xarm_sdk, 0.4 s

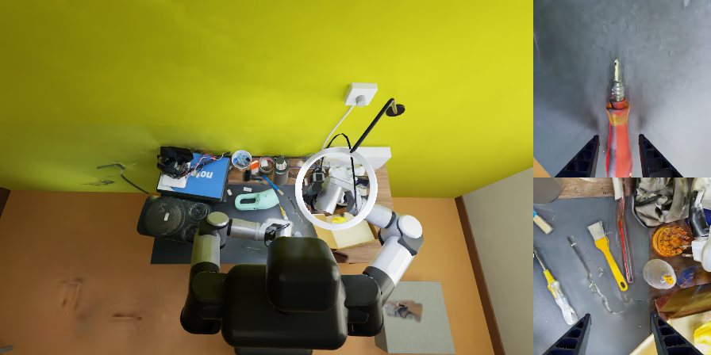R 382 -167 199, 27 0 -96, 0 -100 0, 49. L 205 -32 19, 0 0 -100, 93 -36 0, 34. Camera 61 57 1308, 36 -1 -93, 2 -100 1
right.set_servo_cartesian([382.1, -166.6, 198.5, -179.8, -15.9, 0.0])
right.set_gripper_position(407)
left.set_servo_cartesian([204.7, -32.2, 19.5, 179.9, -0.2, 68.8])
left.set_gripper_position(277)

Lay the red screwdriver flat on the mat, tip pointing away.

right.set_servo_cartesian([382.2, -166.6, 198.5, -179.8, -16.0, 0.0])
right.set_gripper_position(411)
left.set_servo_cartesian([204.2, -31.5, 13.2, 179.9, -0.2, 68.8])
left.set_gripper_position(0)
